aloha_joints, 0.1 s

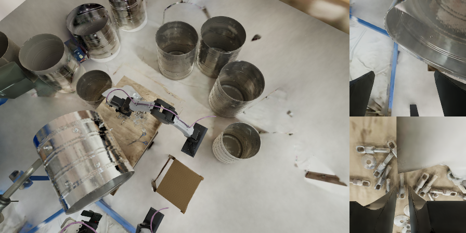R joints 7 129 100 -36 0 0, 494 -244 20, 41 6 -91, 13 -99 0, 17. L joints 16 58 75 -51 14 10, 275 352 305, 83 -2 -56, -2 -100 0, 87. Camera -9 -16 1324, 14 -27 -95, -88 -48 0
[0.273, 1.018, 1.305, -0.896, 0.241, 0.168, 1.00, 0.130, 2.254, 1.742, -0.632, -0.003, -0.001, 0.19]

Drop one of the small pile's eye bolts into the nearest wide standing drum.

[0.273, 1.018, 1.305, -0.896, 0.241, 0.168, 1.00, 0.130, 2.263, 1.735, -0.631, -0.002, -0.001, 0.19]
